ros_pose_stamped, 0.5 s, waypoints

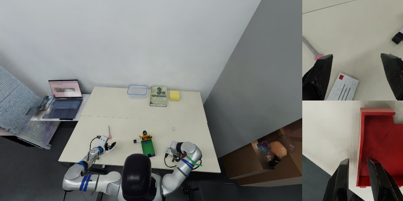R 182 -239 17, -13 -23 -97, 87 -49 0, 20. L 281 255 115, 74 -36 -57, -44 -90 0, 59. Camera -48 -63 1021, 62 3 -79, 2 -100 -2
right_pose: {position: {x: 0.1818, y: -0.2389, z: 0.0172}, orientation: {x: 0.855, y: 0.502, z: -0.114, w: 0.065}}
right_gripper: {position: 0.0196}
left_pose: {position: {x: 0.2806, y: 0.2554, z: 0.1150}, orientation: {x: 0.864, y: -0.198, z: 0.452, w: 0.104}}
left_gripper: {position: 0.0591}

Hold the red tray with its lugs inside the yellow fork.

right_pose: {position: {x: 0.1814, y: -0.2400, z: 0.0176}, orientation: {x: 0.854, y: 0.503, z: -0.117, w: 0.064}}
right_gripper: {position: 0.0000}
left_pose: {position: {x: 0.2805, y: 0.2550, z: 0.1148}, orientation: {x: 0.863, y: -0.201, z: 0.451, w: 0.104}}
left_gripper: {position: 0.0598}
